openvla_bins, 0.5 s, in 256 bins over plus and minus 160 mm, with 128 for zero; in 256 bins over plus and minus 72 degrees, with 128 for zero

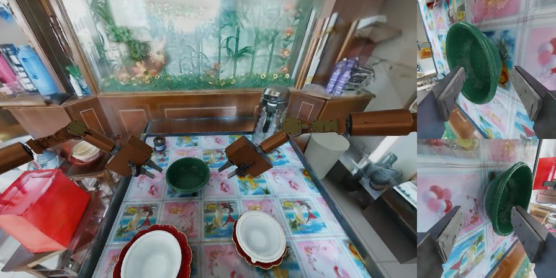R 66 126 632, -70 56 44, -71 -55 -44, 40. L -202 126 631, 70 56 44, -71 55 43, 40. Base. Camera 597, 0 -78 -62

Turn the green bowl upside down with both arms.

128 128 128 128 128 128 123 128 128 128 128 128 128 120 147 135 128
